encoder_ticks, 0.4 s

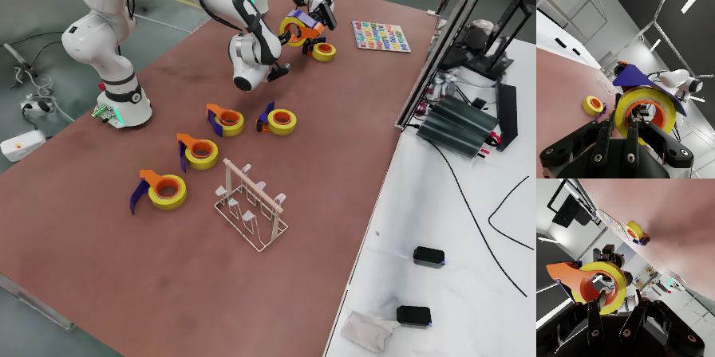R joints 5 26 27 -130 113 110 -24, 400 -13 233, -1 100 1, -74 -1 -68, 64. L joints 4 36 -35 -122 -107 118 111, 469 30 223, 4 -100 0, -64 -2 76, 28. Camera 851 -1134 873, -22 55 -80, 89 45 6
2111,2349,2350,567,3330,3300,1778,64,2089,2455,1647,662,835,3391,3309,28

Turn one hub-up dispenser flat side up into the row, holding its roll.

2125,2383,2351,604,3335,3306,1789,25,2089,2455,1647,662,835,3391,3309,0
